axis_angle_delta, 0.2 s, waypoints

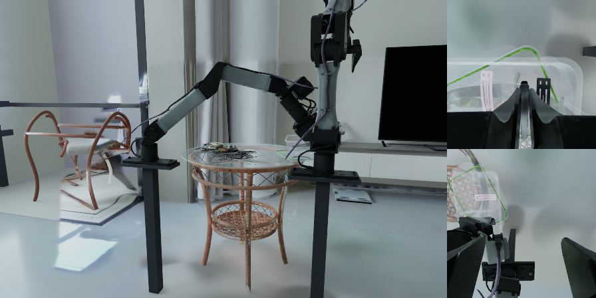R 265 -351 343, 59 -3 -81, 0 -100 4, 87. L 226 -259 72, 14 -64 -76, -99 -3 -16, 8. Camera -959 -281 252, 94 29 -18, 30 -95 0

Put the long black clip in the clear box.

right position: 0.0 0.0 0.0; rotation: -0.70 -0.14 -0.70 0.1
left position: 0.2 0.0 -3.2; rotation: 0.96 0.01 0.29 3.3; gripper: 0.3
